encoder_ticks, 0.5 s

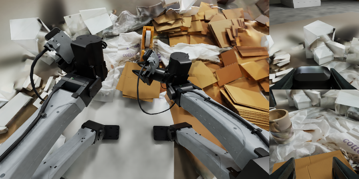R joints 12 72 28 20 -46 -16, 296 -1 171, 47 84 -29, 87 -49 -2, 45. L joints -16 61 41 -7 -74 -25, 285 276 277, 50 86 -12, 86 -51 0, 39. Camera 54 6 561, 32 1 -95, 2 -100 -1
2190,2865,2363,2274,1525,1861,45,1865,2743,2519,1970,1205,1759,39

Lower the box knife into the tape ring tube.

2189,2858,2362,2275,1519,1859,45,1860,2735,2519,1971,1199,1766,0
